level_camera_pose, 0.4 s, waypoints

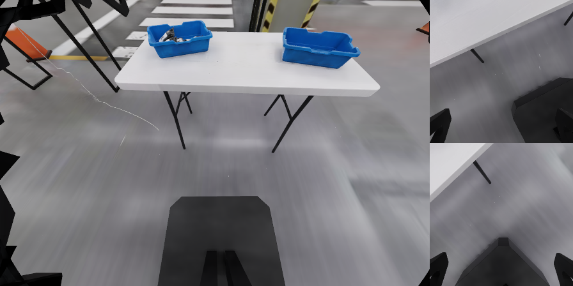R 482 82 264, 23 95 23, 72 0 -69, 100. L -206 60 330, 19 90 38, 89 1 -46, 99. Base. Camera 331, 0 87 50, 100 0 0
R621520316523595523572500431100 L449515332519590538589501454099 B500500500

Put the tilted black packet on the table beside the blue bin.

R621520316523595523572500431099 B520500500
